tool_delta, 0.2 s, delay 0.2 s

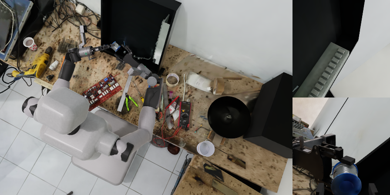R -152 1219 600, -75 -23 62, 63 -53 57, 64. L -192 1209 632, 95 -29 9, -20 -82 -54, 46. Camera 1482, 0 97 25, 100 0 0

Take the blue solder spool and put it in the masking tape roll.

R500500511500500501468 L500500500500500500484
